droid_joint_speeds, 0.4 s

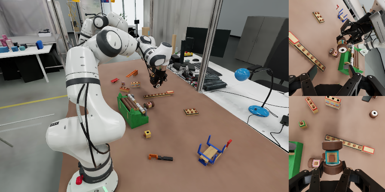R joints -98 -38 128 -96 53 123 -90, 514 -28 180, 0 29 -96, 98 19 6, 52. L joints -9 25 -11 -102 -54 111 60, 542 156 234, -28 -77 -58, -64 -30 71, 84. Camera 53 -936 716, 30 79 -53, 93 -36 0

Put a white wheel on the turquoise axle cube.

[-0.13, -0.12, 0.04, 0.14, -0.12, -0.14, -0.62, 0.87, -0.01, 0.00, 0.01, 0.00, 0.00, 0.00, 0.00, 0.04]
